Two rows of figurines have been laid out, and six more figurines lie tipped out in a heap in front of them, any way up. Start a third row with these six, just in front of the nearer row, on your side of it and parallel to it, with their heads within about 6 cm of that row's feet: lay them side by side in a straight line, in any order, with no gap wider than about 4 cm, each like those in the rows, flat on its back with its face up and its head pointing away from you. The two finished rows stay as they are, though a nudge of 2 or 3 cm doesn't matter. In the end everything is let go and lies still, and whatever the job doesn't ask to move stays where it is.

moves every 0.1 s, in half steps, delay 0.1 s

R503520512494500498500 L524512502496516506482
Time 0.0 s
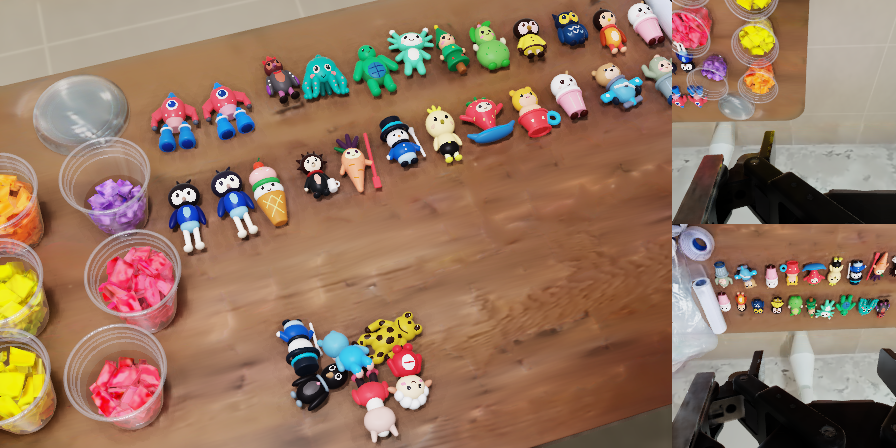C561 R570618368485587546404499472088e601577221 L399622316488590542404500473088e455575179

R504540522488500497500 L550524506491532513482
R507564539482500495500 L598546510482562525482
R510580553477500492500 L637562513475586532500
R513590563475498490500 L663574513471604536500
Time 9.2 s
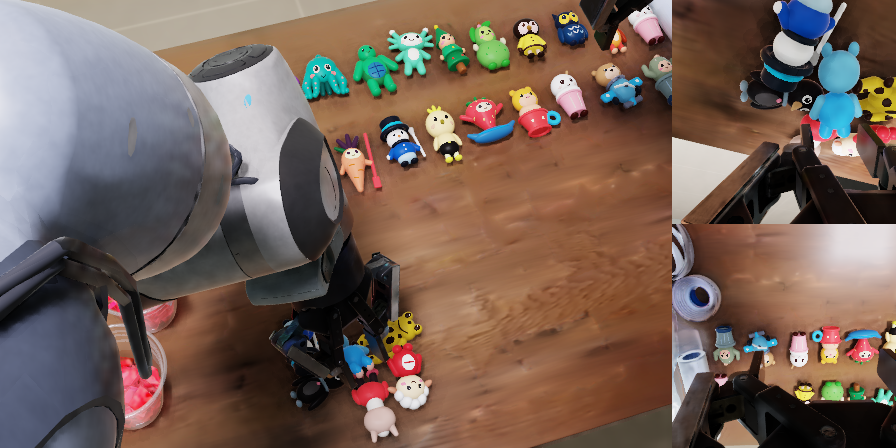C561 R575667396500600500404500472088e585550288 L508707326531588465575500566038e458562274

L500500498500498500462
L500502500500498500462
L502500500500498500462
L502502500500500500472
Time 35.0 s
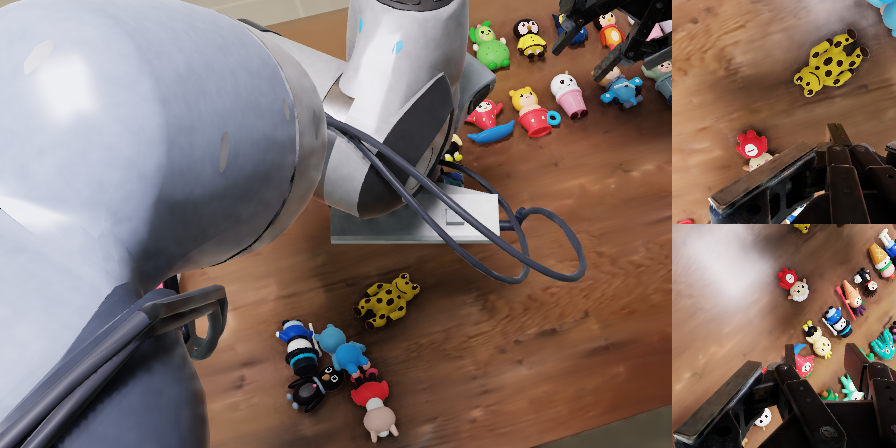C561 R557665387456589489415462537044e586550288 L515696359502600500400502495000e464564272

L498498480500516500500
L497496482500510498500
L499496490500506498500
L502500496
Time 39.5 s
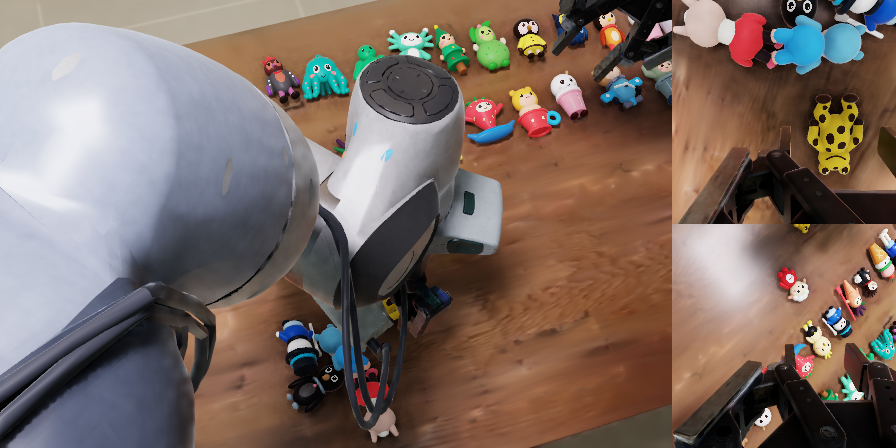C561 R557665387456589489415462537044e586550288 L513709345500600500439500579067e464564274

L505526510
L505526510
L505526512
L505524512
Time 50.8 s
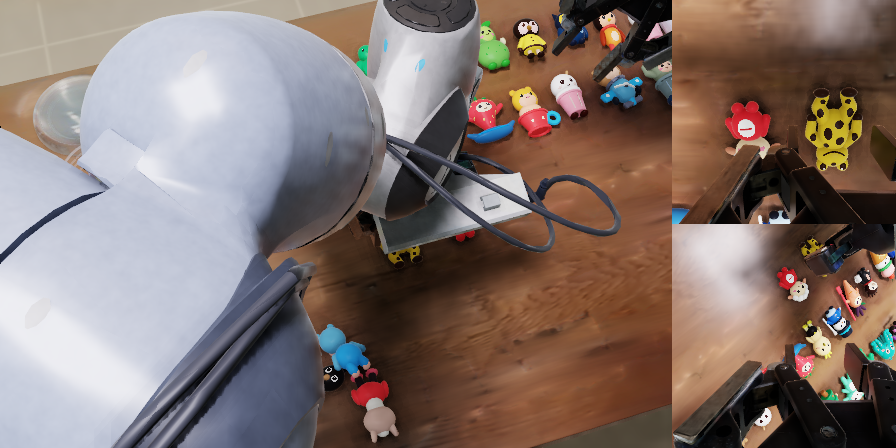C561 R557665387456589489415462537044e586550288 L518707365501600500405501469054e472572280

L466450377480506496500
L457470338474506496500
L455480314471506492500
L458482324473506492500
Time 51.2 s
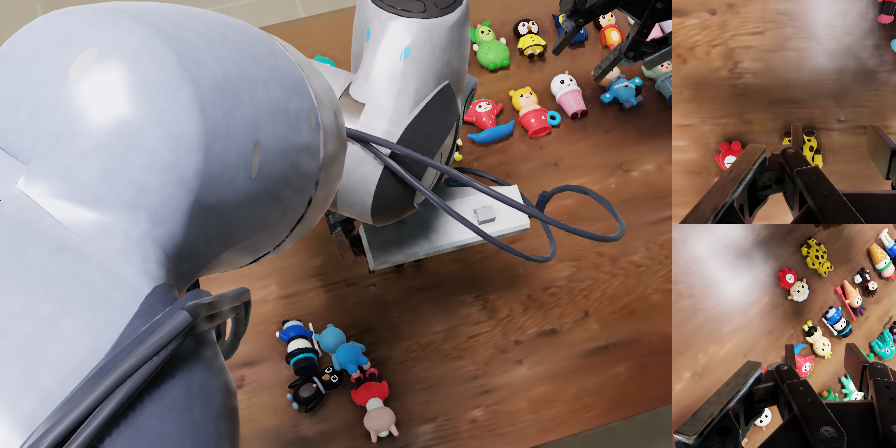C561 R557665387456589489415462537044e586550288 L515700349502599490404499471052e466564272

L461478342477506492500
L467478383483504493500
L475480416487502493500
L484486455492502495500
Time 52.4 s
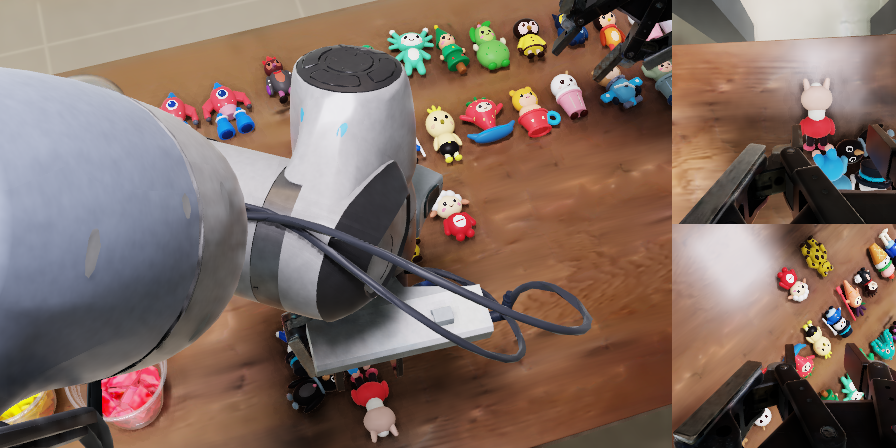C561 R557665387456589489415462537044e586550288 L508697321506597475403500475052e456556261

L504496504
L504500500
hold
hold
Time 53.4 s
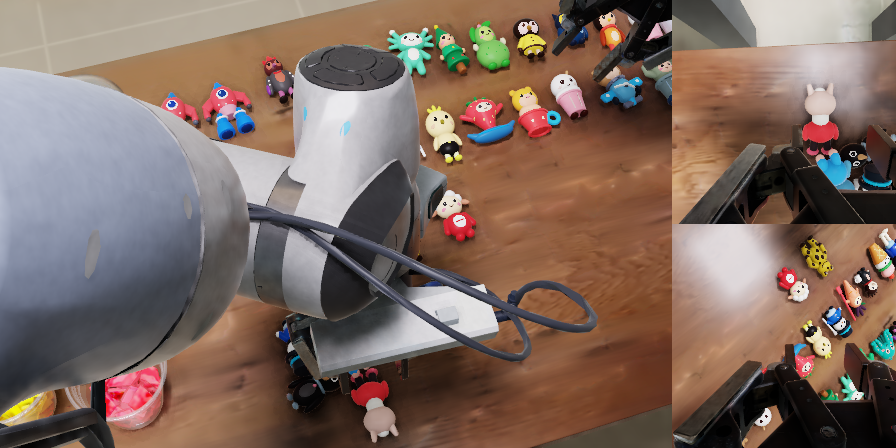C561 R557665387456589489415462537044e586550288 L509698318507596473403500475052e456556261

L506558474
L505554484
L505548492
L504540496
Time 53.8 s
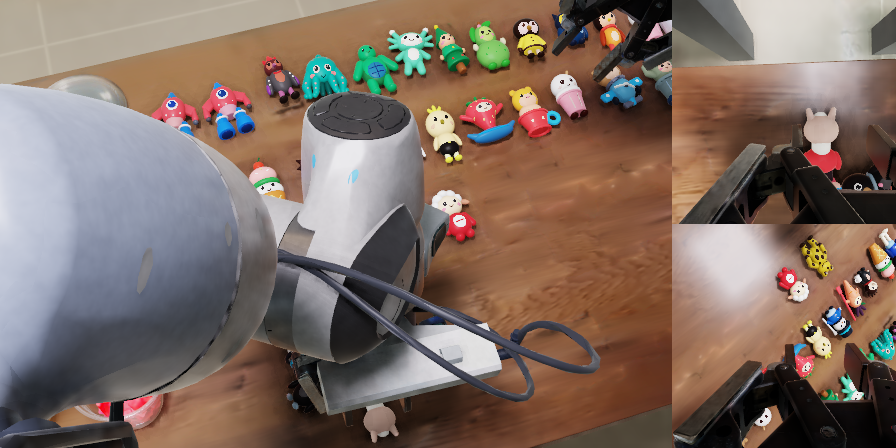C561 R557665387456589489415462537044e586550288 L510704314507596473403499474052e458557263

L504538496
L504536496
L504536496
L502536496
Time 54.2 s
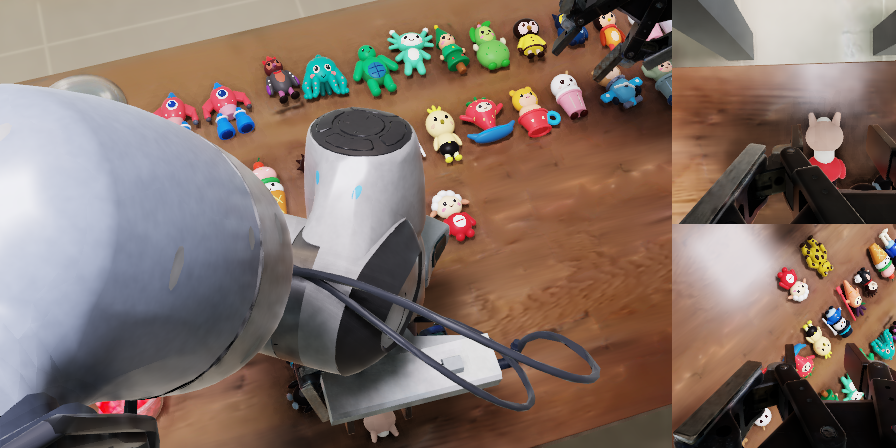C561 R557665387456589489415462537044e586550288 L510707313507596473404499474052e460558264

L502536496
L502532496
L502528498
L502524498
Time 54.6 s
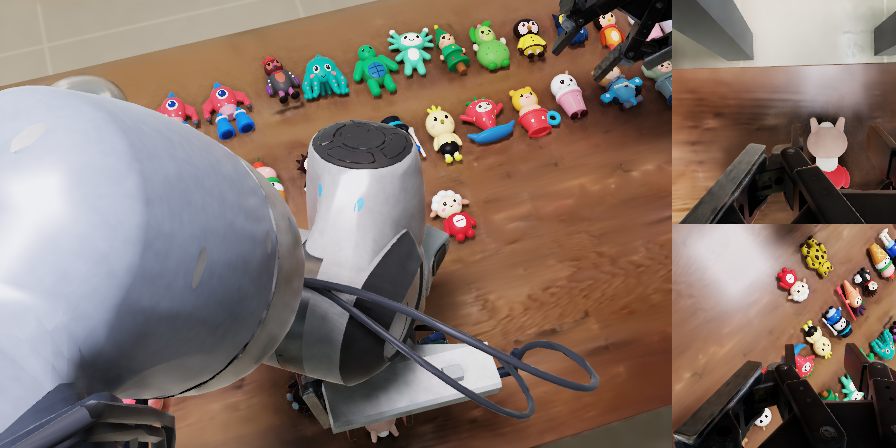C561 R557665387456589489415462537044e586550288 L511710313507596473404499474052e461559266

L502522500
L500520500
L500520500
L500518500
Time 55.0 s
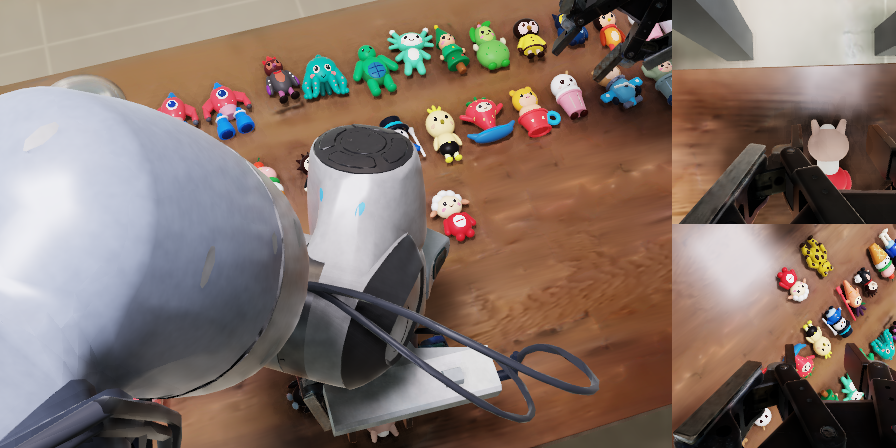C561 R557665387456589489415462537044e586550288 L511711312507596473404499474052e462559266

L500518500
L500518500
L500518500
L500516498
L500510498
L500504500
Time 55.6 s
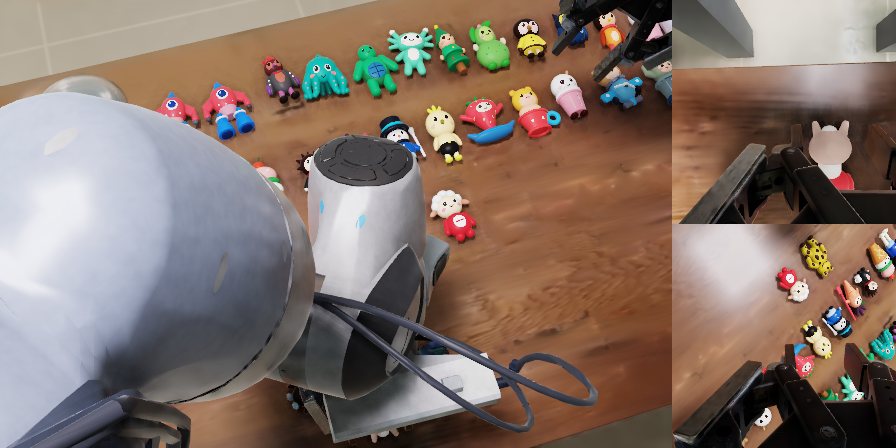C561 R557665387456589489415462537044e586550288 L511713312506596474403500474052e463560266

hold
L498496504
L498496504
L500496502
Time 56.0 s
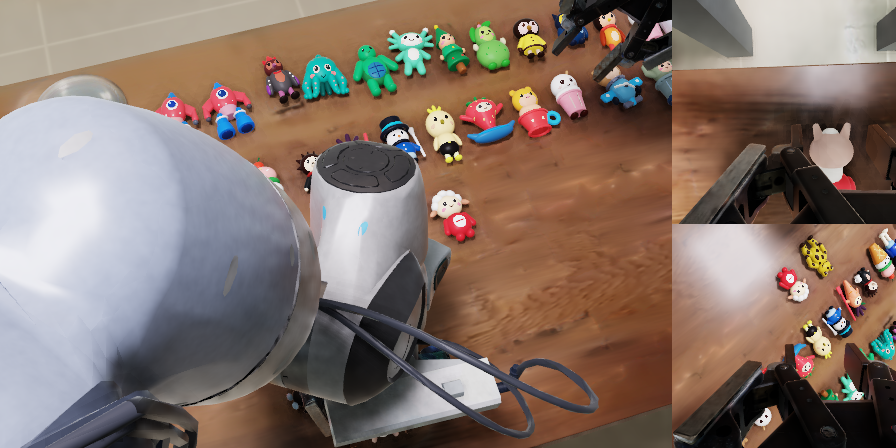C561 R557665387456589489415462537044e586550288 L511713312506597475403500474052e463560267

hold
hold
hold
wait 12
L498500498500500500460
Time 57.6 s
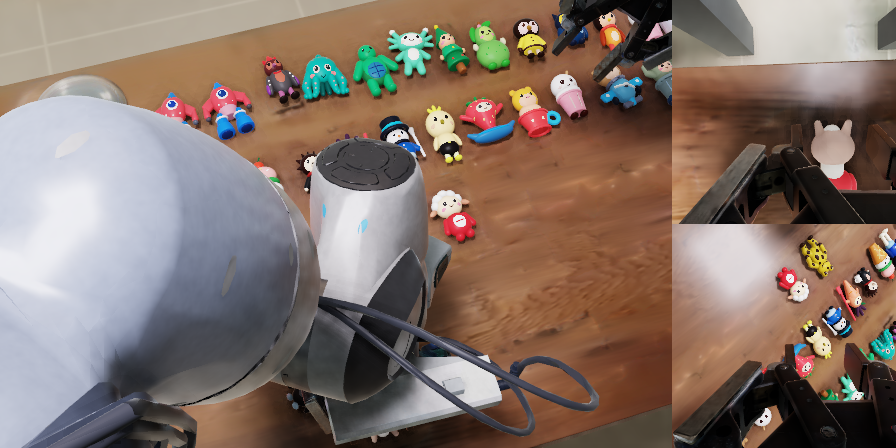C561 R557665387456589489415462537044e586550288 L511713313506597475403500474052e463560266

L498500498500500500460
L498500498500500500460
L498500498500500500465
L498500498498500500471
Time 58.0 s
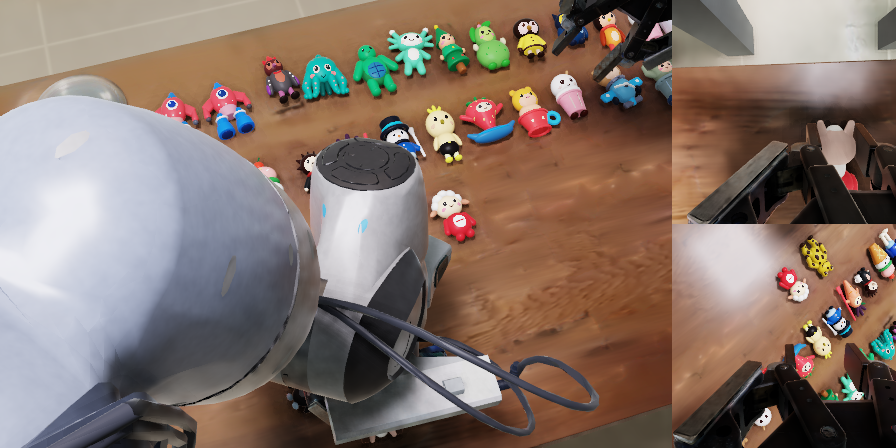C561 R557665387456589489415462537044e586550288 L511713313507597475403500474030e463560266

L498500498498500500471
R489500491509488513510 L503490486500500500471
R477500484516478525510 L510482473
R458500472530462547509 L510444473500498498490
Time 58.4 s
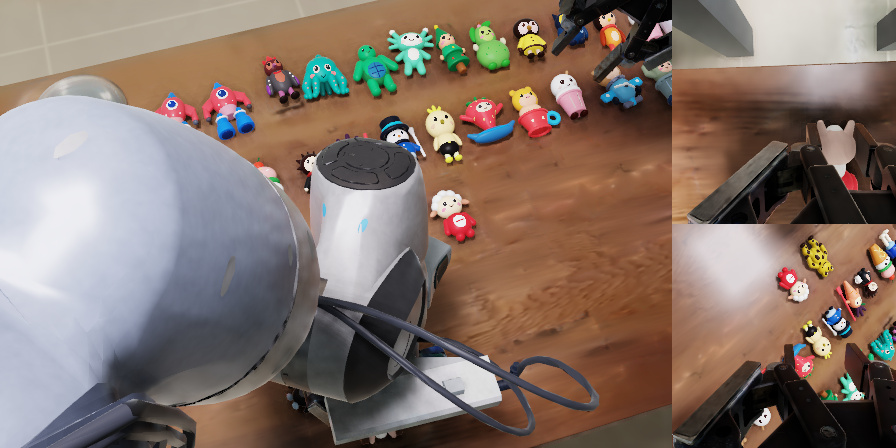C561 R557665387455589489415461535049e587550288 L511713312506597475403500474030e462560266

R445500461541452564500 L510410475
R436498453550448572500 L505392510497470484490
R434494450558450575500 L496388546494446471490
R432492454564456573500 L485398581483422458490
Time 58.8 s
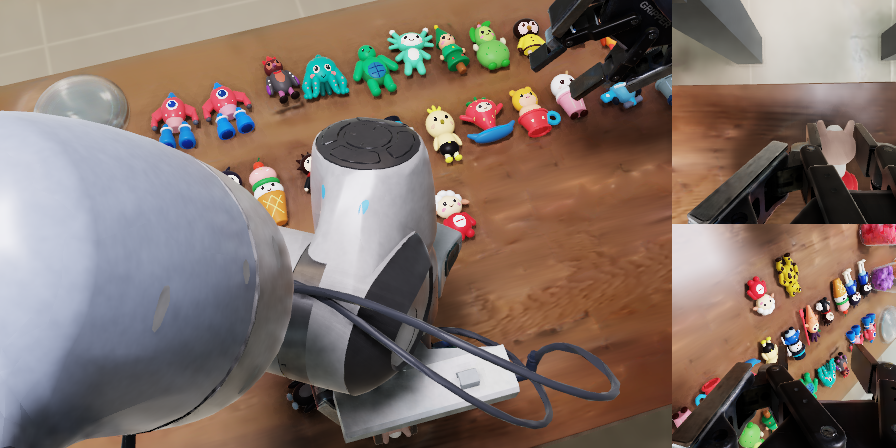C561 R550666382434574491425434505054e588550289 L514702311513596474405504469030e457556260

R429492458568460572500 L473410604474410450490
R431494462574466570500 L470420618464406445490
R431496464576472570500 L476424624456408444490
R434498469581480569500 L485424629447412441490
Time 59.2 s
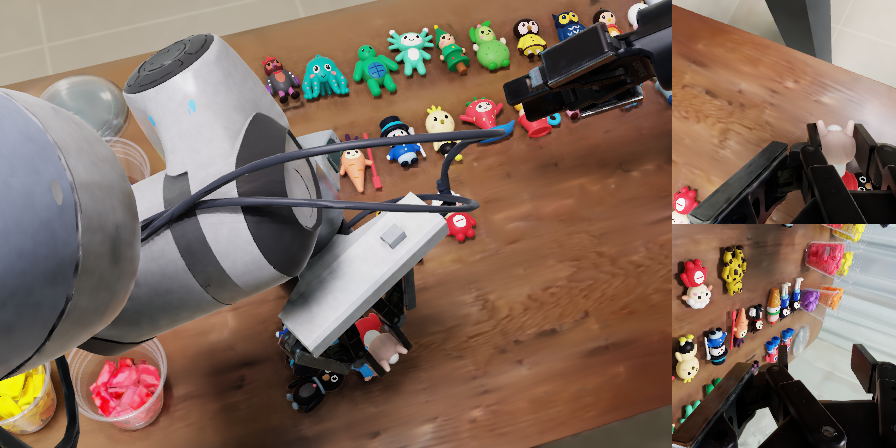C561 R540665374412548495456417466054e588550292 L512687324550583476433519428030e448553258

R436500471583486569500 L489426636439418441490
R438502475585496567500 L489436640429426440490
R442504477587502565500 L486446643419432439490
R439506487570508552500 L486454643411442438490
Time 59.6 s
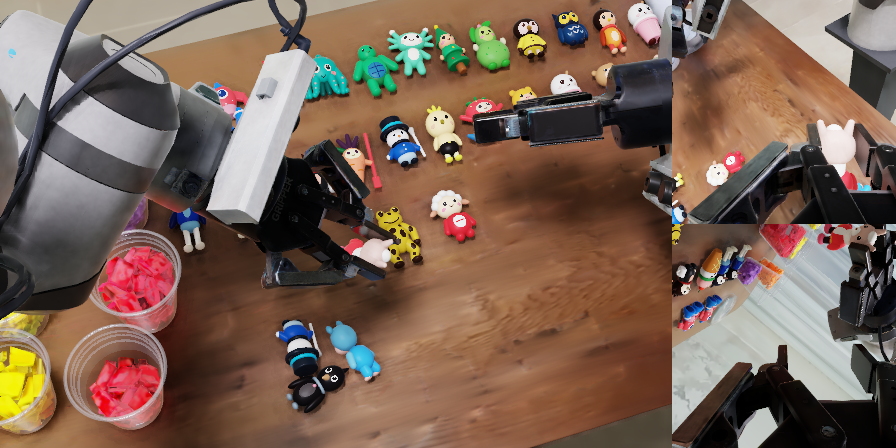C561 R530664366401515497491428431054e584553304 L511670341584552484476509403030e444555264

R434506499553512538500 L486460643407450436490
R435500511532512523500 L485472631413464441490
R439490515521510514500 L486480617420474445490
R460484519513508507500 L490494592435486459490
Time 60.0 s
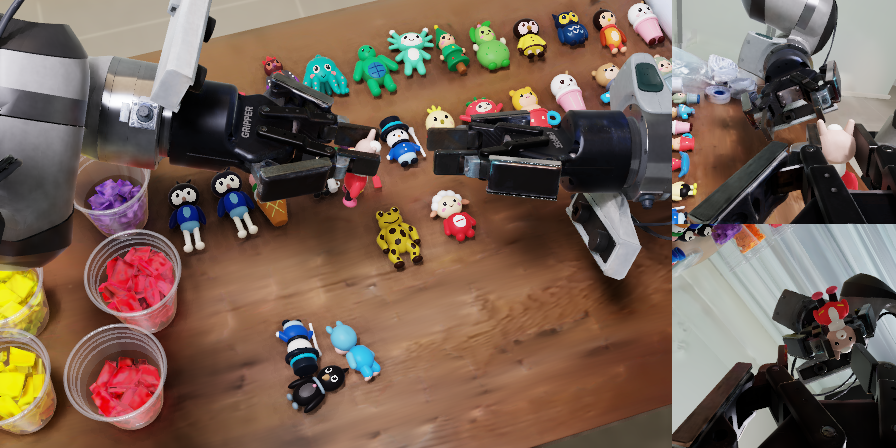C561 R519667363400497500502445417054e577559317 L509656361599509495499468405030e443563280

R480482520512508505500 L494504570448492468490
R494484522512510503500 L498514544463498481490
R498486522510510503500 L500520526477500492490
R498486520510510503500 L499524516482500499490
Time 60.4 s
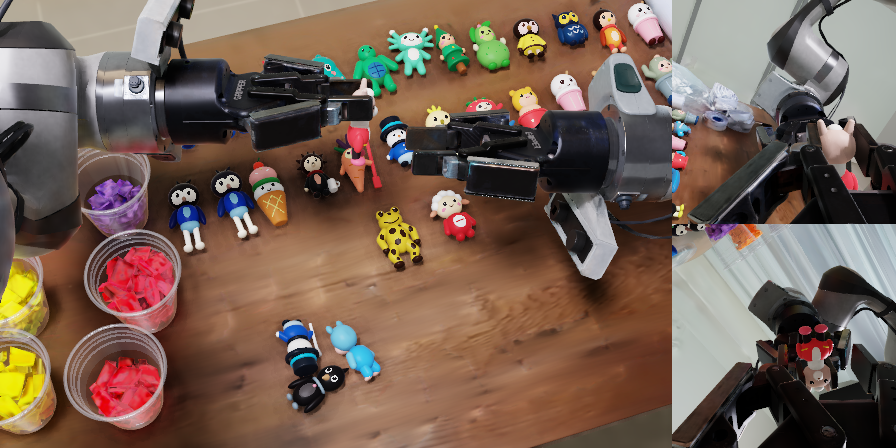C561 R516666363400496499503446416054e576559318 L508653368600495498496454411030e442569288

R498486520510510503500 L497524512486500501490
R499488514508508503500 L497526510488500501490
R500490506506506502500 L495526510488500501490
R500492500 L495526510490500501490
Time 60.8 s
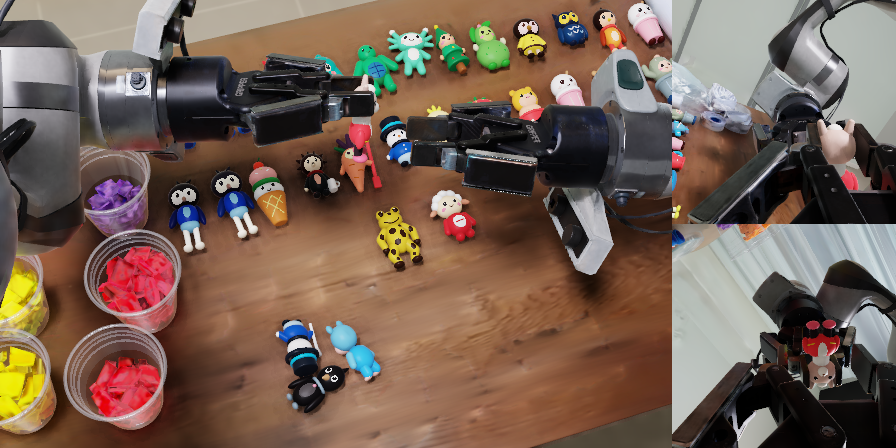C561 R516665366400495502500449414054e576559318 L508653369600494498496451413030e442570289

R498494496 L497524508494500502490
R498496494 L500518506
R500498494 L502510502
R500500496
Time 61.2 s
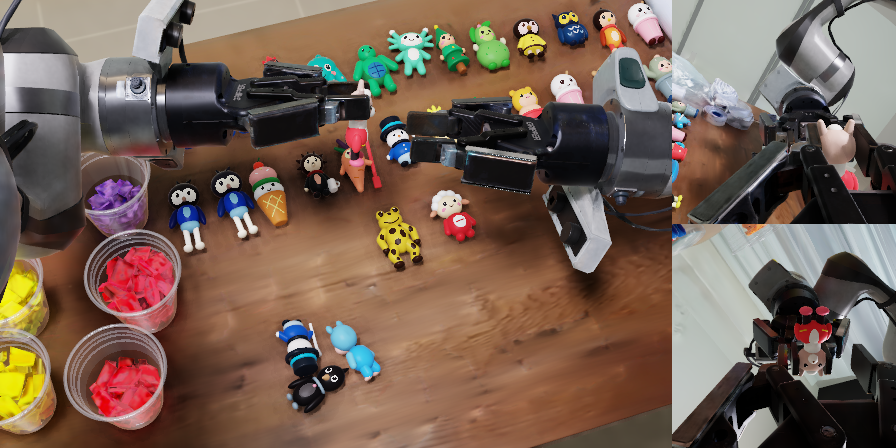C561 R516664366400494504500450414054e576559317 L508656370600494499496448415030e442571291

hold
L500498496
L500498496
L500498496
L500498496
L500498494
L500498494
L500498494
L500498494
L500498494
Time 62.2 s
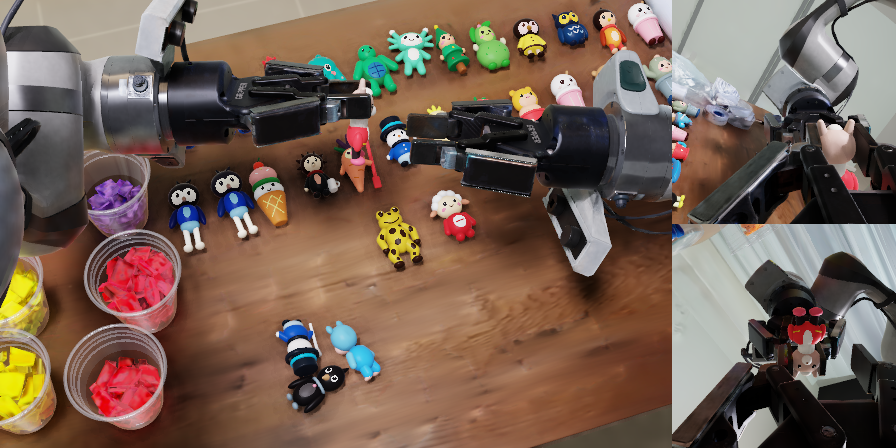C561 R516664365400494504500449414054e577559317 L508657371600494499496448415030e442572292

L500500494
L498500494
L498500494
L500500496
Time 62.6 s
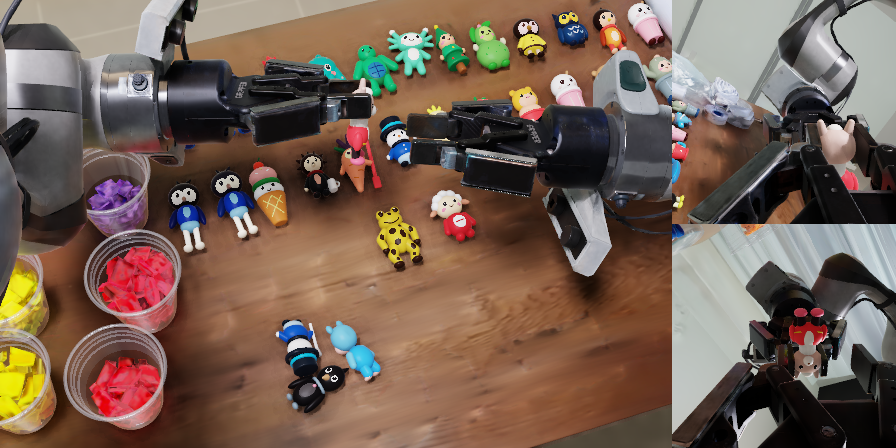C561 R516664365400494504500449414054e577559317 L508656370600494498496448414030e442571291

hold
hold
hold
hold
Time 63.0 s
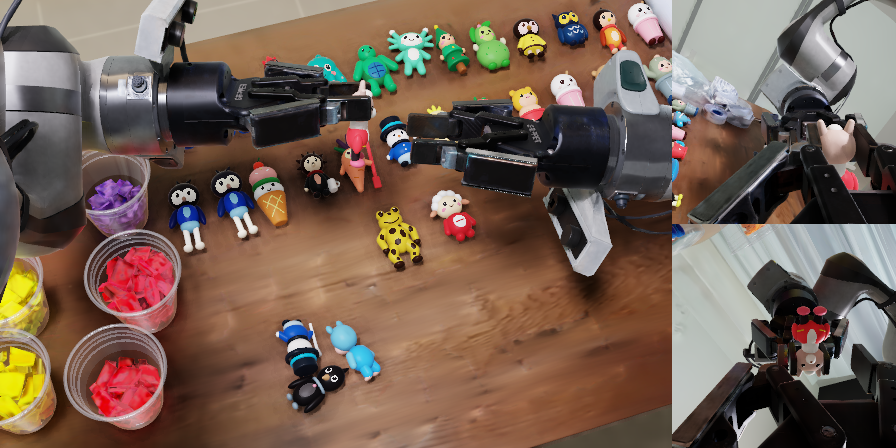C561 R516664365400494504500449414054e576559317 L508656370600495498496448415030e442571291

hold
R484504499
R468510495498502502500
R454510494
R449514490
R463518489
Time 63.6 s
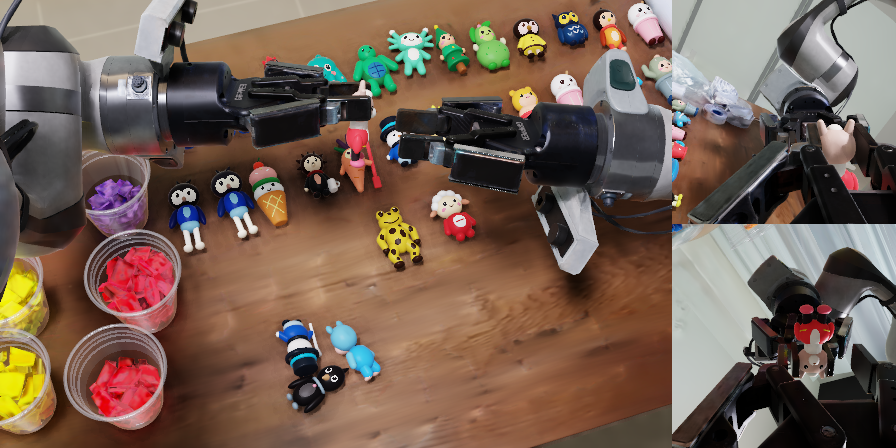C561 R512663366400492505500449414054e575559317 L508656370600495498496448415030e442571291

R469518491
R476516494
R480516496
R480514496
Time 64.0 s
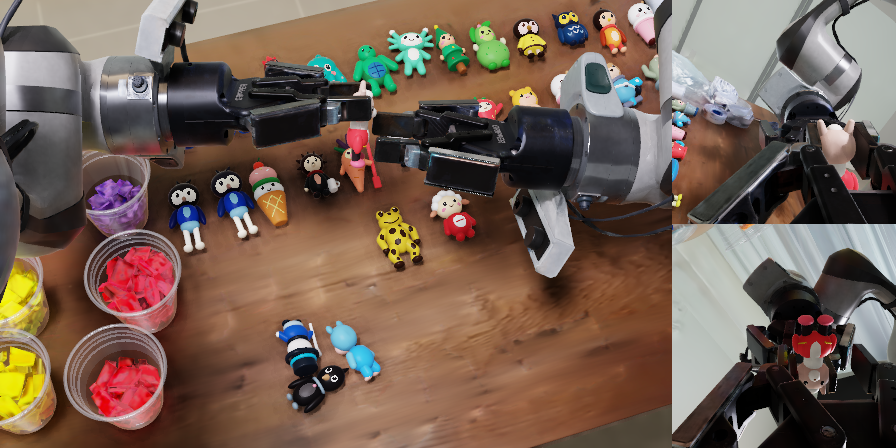C561 R508664365400492505500449414054e574559317 L508656370600495498496448415030e442571291

R478514496
R480514496
R480514496
R482514497
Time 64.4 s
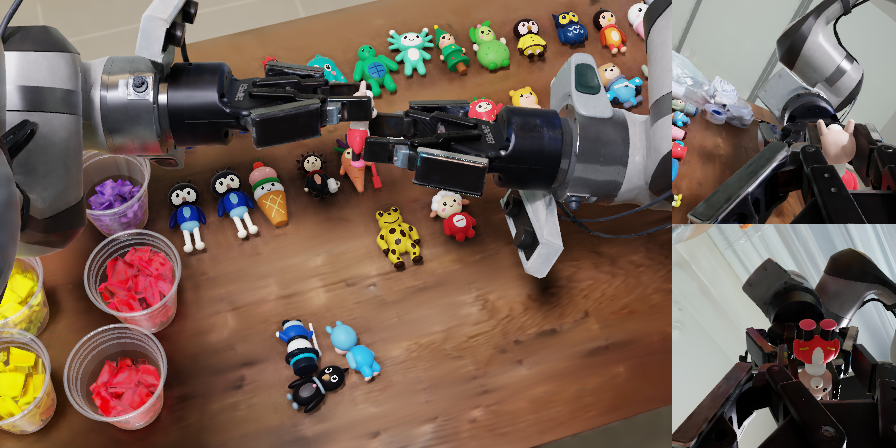C561 R505664365400492505500449414054e573559317 L508656370600495498496448415030e442571291

R484512497
R486512497
R488512497
R492512497
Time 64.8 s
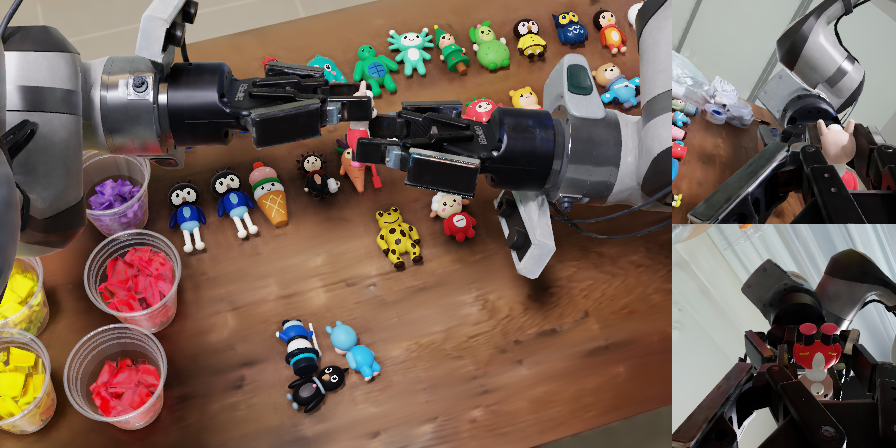C561 R504664365400492505500449414054e572559316 L508656370600495498496448415030e442571291

R494512498
R494512498
R494512498
R494510498
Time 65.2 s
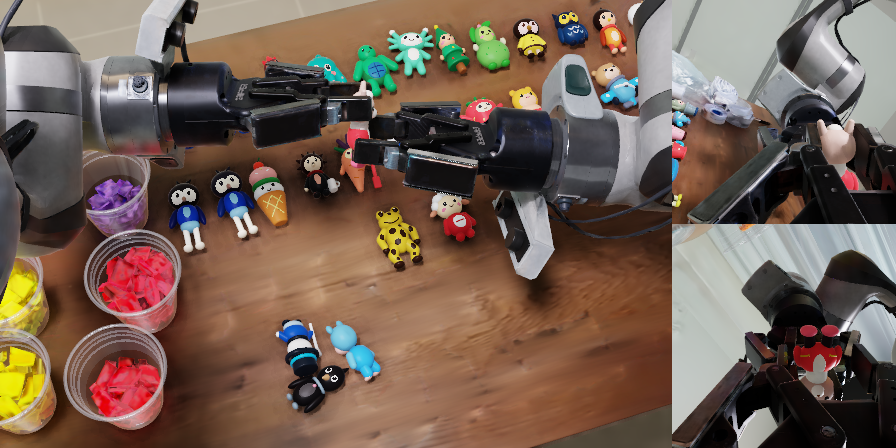C561 R504664365400493505500449414054e572559316 L508656370600495498496448415030e442571291

R496508498
R500506500
R502504500
hold
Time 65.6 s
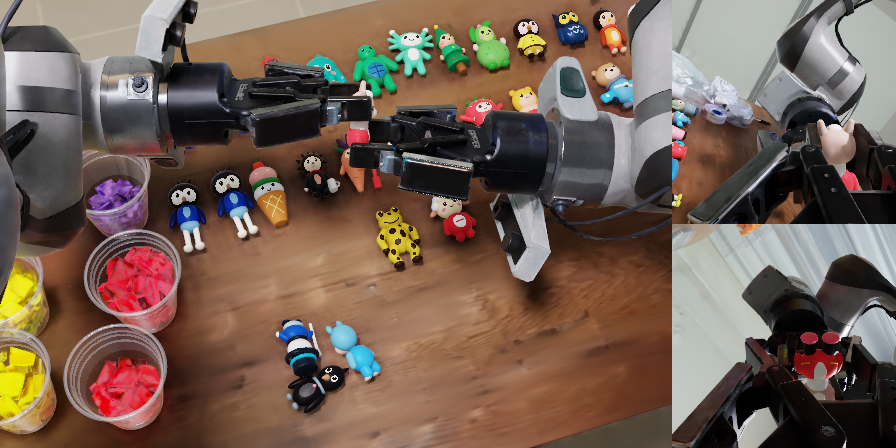C561 R503665365400493505499449414054e572559316 L508656370600495498496448415030e442571291

hold
hold
hold
hold
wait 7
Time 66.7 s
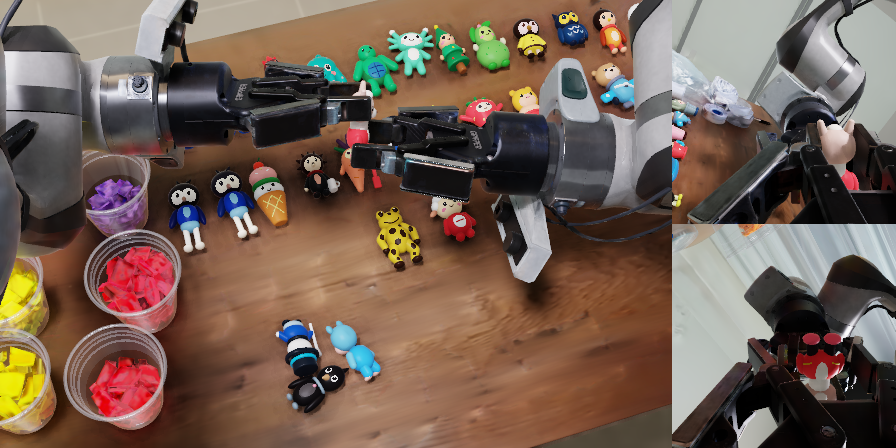C561 R503666365400494505499449414054e572559317 L508656370600495498496448415029e442571291

R498498500500500502460
R498498500500500502460
R498498500500500502460
R498500500500500500463
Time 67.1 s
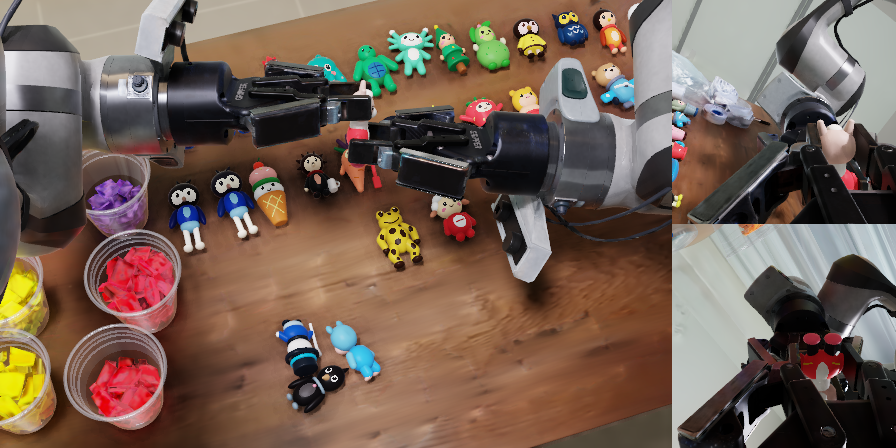C561 R503666365400493505499449414037e572559317 L508656370600495498496448415029e442571291

R498500500500500500463
R498500500500500500463
L500502500500500500514
L498502500500500500514
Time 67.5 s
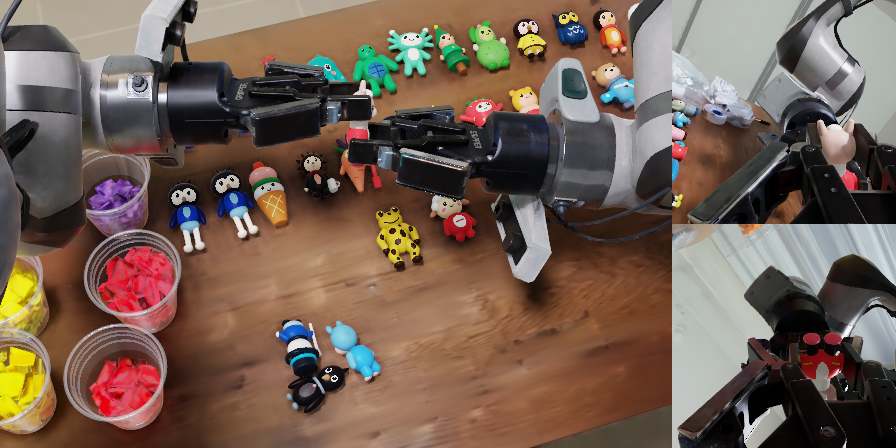C561 R503666365400493505499449414037e572559317 L508656370600495498496448415029e442571291

L474504500500500500514
L450504502500500500509
R524502500 L428510492507504511495
R546506500498502496490 L417514479514510521495
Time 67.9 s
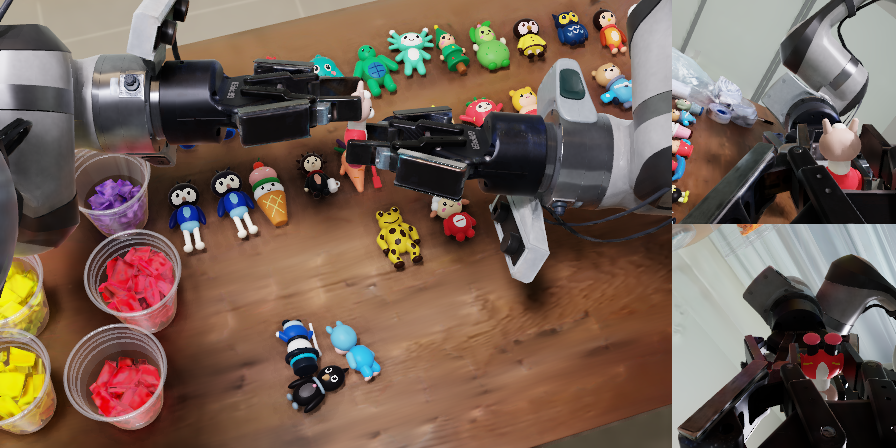C561 R503665365400493505499449414037e572559317 L505657371600496500498448414043e441571291

R570524504488502471490 L429520456529520542495
R588542503476500448490 L444522443539526559500
R594550506464502425490 L461522437548532570500
R592538508459506412490 L474520430552538575500
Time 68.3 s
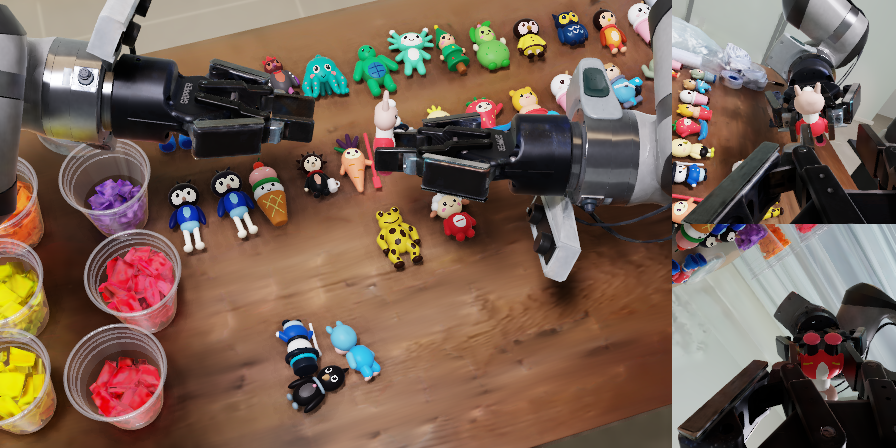C561 R512674367401509506490444418037e575558314 L495662368598517493501459409038e440567287

R588526507462512407490 L476524422550544574500
R584524503464518405490 L473528417548548574500
R582530499466522405490 L467534419544552572500
R582540501468526405490 L462536421542556570500
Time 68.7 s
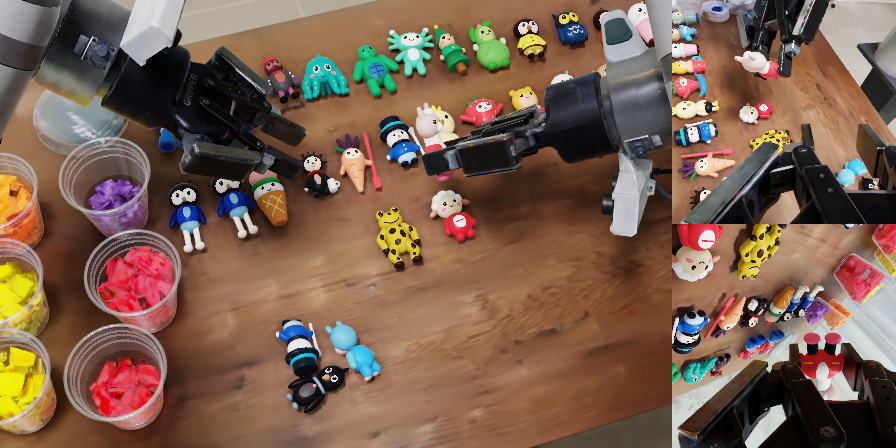C561 R525682371417556504457441432037e581551298 L492665360581556483492482402038e442559273

R586550507474530406490 L462536425536560569500
R587556513478534404490 L462534427532562569500
R587556517484536404490 L464534429526564568500
R589556521488538405490 L464532431522566570500
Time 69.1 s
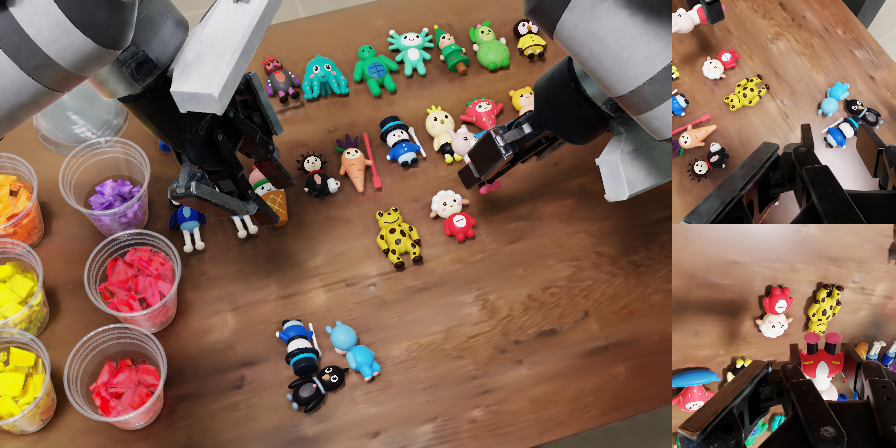C561 R537690371454589500424461448037e581550291 L487671350549584476466493406038e443554263

R582562525493534419490 L461532435516568570500
R574570528498530430490e466516569 L459530436512568569500
R552574528502524450490e465520579 L460528445507564565500
R528574528504516470490 L460524449503560562500
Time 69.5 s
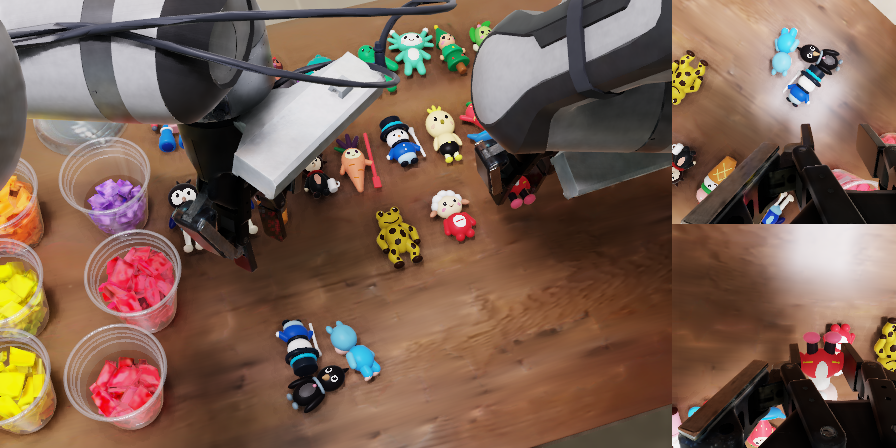C561 R547698371490599498409490461037e578551294 L483675341507596474440484422038e445553258

R510564527505508488490 L463518457500548550500
R504550528504504494490 L465514467497538542500
R502534528506502497490 L469510481496522528500
R500524526506502498490 L470506494496512520500
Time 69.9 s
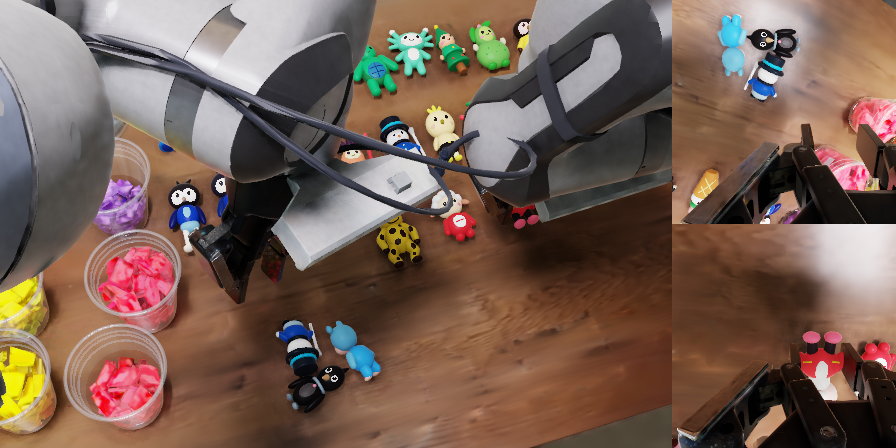C561 R550709371498600497406497465037e573554305 L482678334480595477428470438038e448553257

R498516524506502498490 L474504500497506514500
R498512522506502498490 L474502502497504512500
R498504522508502499490 L476502502497504512500
R498498522508502501490 L478502502499504512500
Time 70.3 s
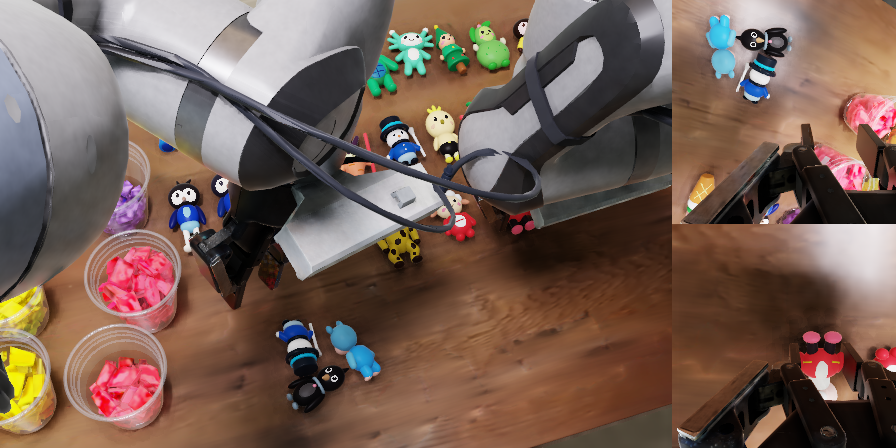C561 R550713372499600497406498465037e572555309 L480678333477595477427468440038e448553257

R498494520508502501490 L484502503499502508500
R499492518506502500490 L492500503
R499492518506502500490 L496500504
R499492518506500498490 L498498504
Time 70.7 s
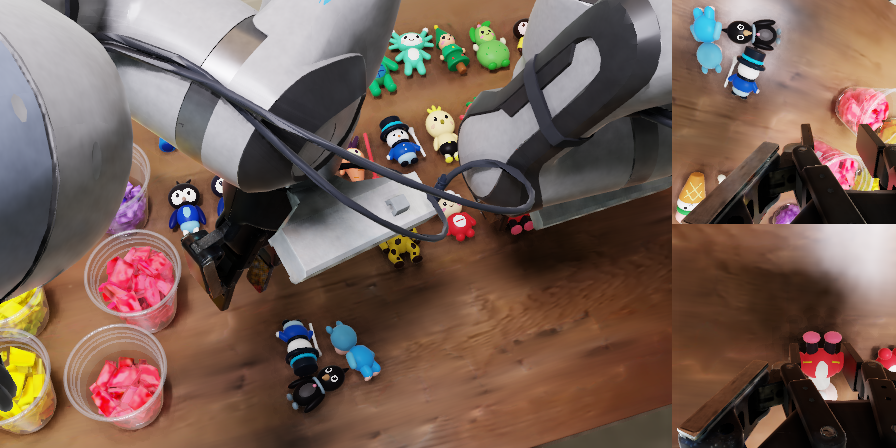C561 R550713372499600497406498465037e572556310 L478679333473594477428465441038e448553258

R499494516 L500498506
R499496510 L500498504
R502498506
R502498502
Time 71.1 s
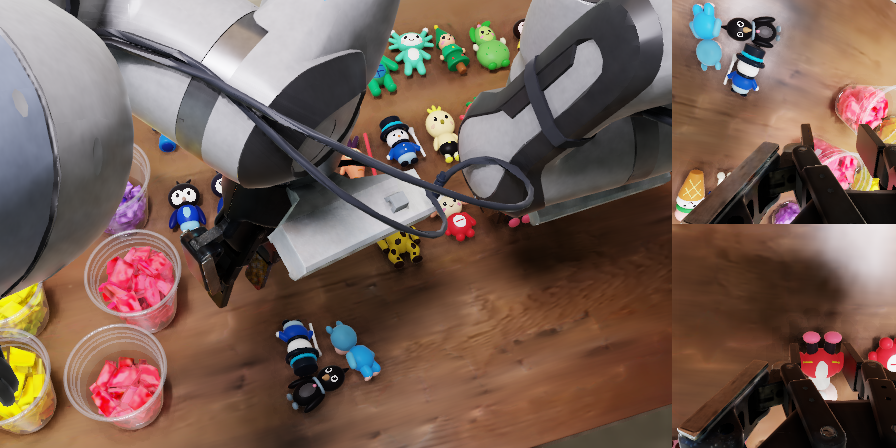C561 R549712374499600500406499465037e572556310 L478678334472593477428464441038e448553258

hold
hold
R502504500
R502508500
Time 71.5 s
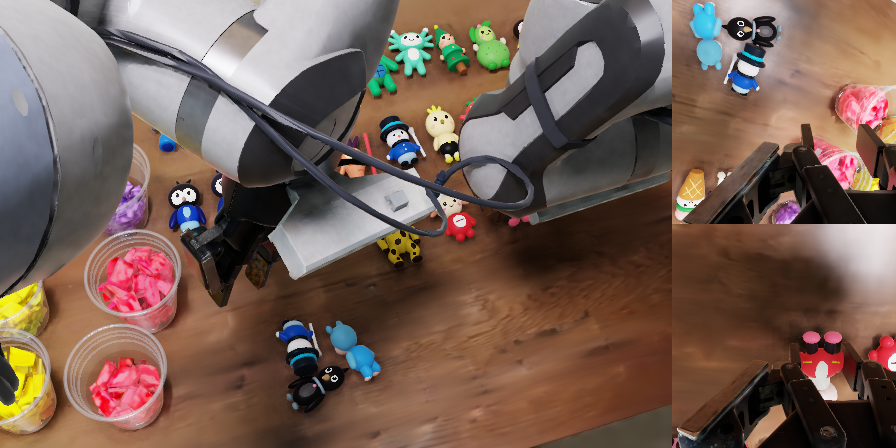C561 R550712374499600500406499465037e572556310 L478678334473593477428464441038e448553258

R500508500500500500514
R500508498500500500512
R500484498500500500512
R500462498500500500506
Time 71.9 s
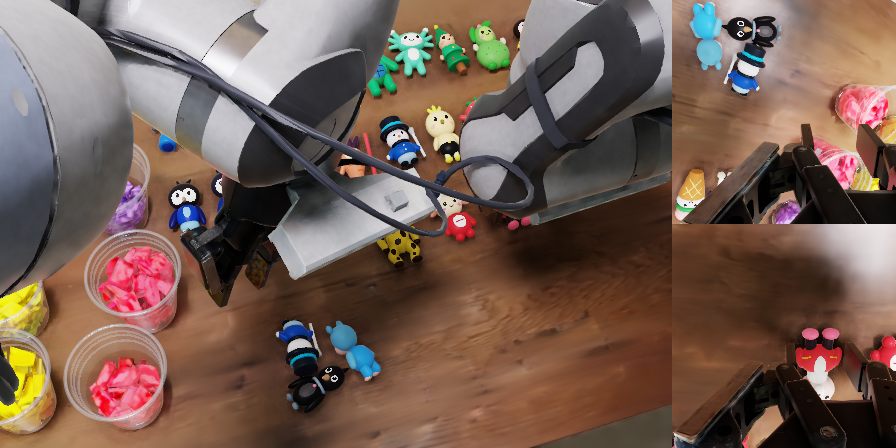C561 R550713374499600500406499465049e572556309 L478678334473593477428464441038e448553258

R504432504 L518512503502500498495
R509406509 L536524507504500494495
R509412507 L537526509504500494495
R518418520 L557540517507500491500
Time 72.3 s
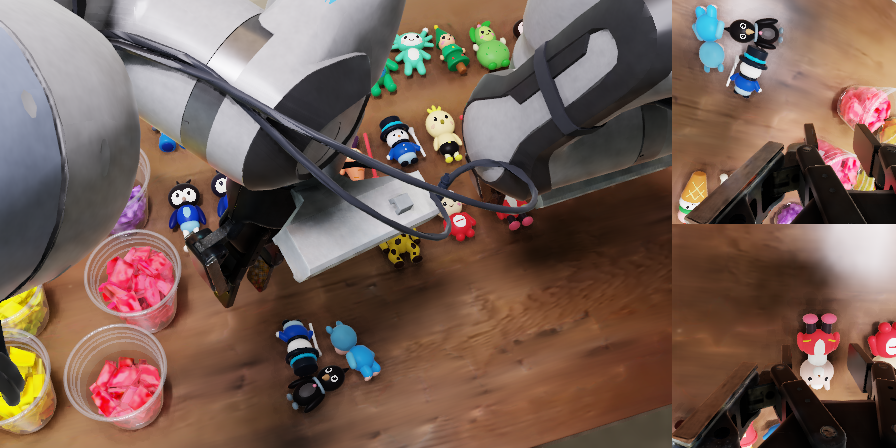C561 R550707377499600500406500465048e573554306 L479679334473594478427465441033e449554259

R528430530 L571550520509498487500
R533442543 L582556523509498485500
R529454538 L577548516507496485500
R527460538 L571544514507496487500
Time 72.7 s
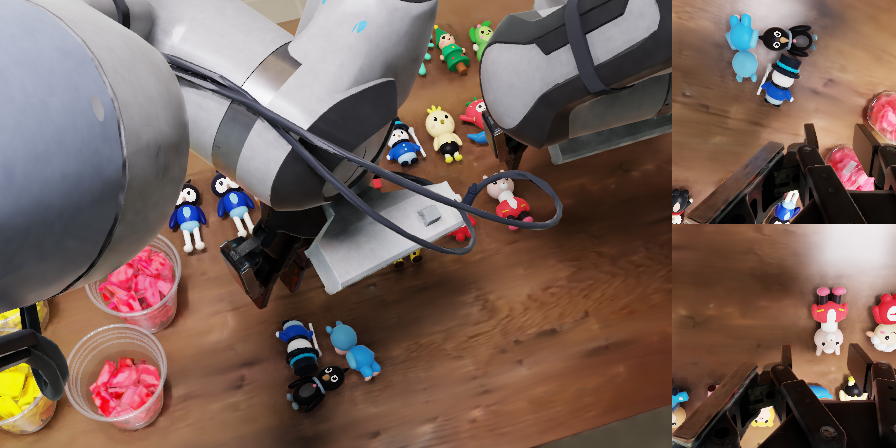C561 R554697382499600502406500467048e577552300 L487686336476595482425470441033e452555262

R522466530496494502500 L565536513507496487500
R518468526496494502500 L559530511505496488500
R514472521496494502500 L553524508505496488500
R511476517496494502500 L548520508505496488500
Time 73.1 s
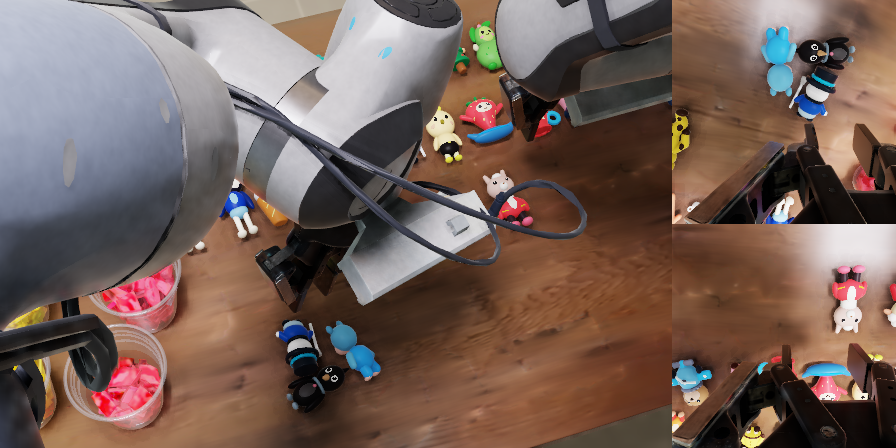C561 R557692388500600501405500468048e578552300 L494691338479597485424474440033e455557266

R505482508496494502500 L540516505503496490500
R503486506496494502500 L534512503503496490500
R504488504496494502500 L534512503503496492500
R503488506496494502500 L534512505503496490500
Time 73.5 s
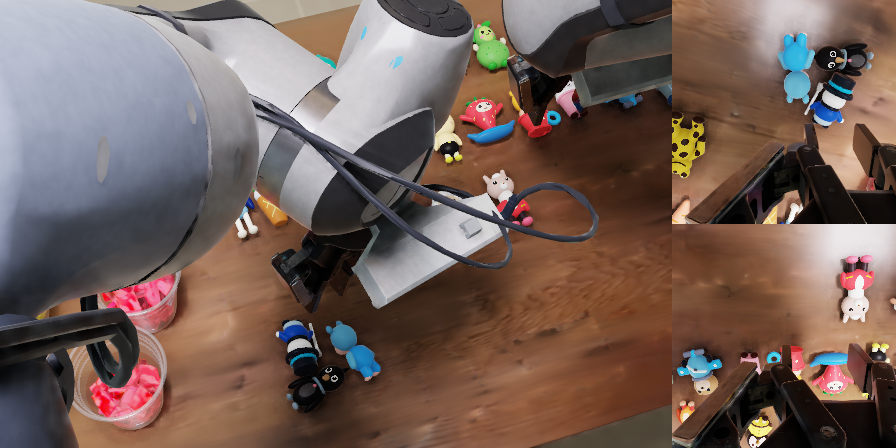C561 R559690391500600502405500468048e578552300 L497693339481597486424476440033e457559268

R505486508496494502500 L536514503503496490500
R505486508496494502500 L536514503503496490500
R502490504496494502500 L530512502503496492500
R500494500496494502500 L526508502502496494500
